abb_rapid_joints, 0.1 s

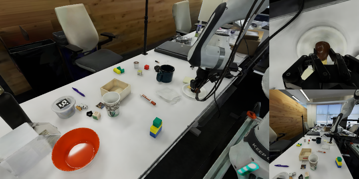R joints -41 27 5 -144 15 175 -41, 367 -285 29, 9 -1 -100, 17 99 1, 41. Camera 86 433 572, 61 -49 -63, -64 -77 -1
MoveAbsJ [-41.2,26.9,4.6,-143.6,14.8,175.4,-41.0], vmax, fine, tool0;
g_MoveTo 40.7;

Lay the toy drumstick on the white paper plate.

MoveAbsJ [-42.2,29.8,5.5,-142.2,14.9,177.1,-41.6], vmax, fine, tool0;
g_MoveTo 1.4;
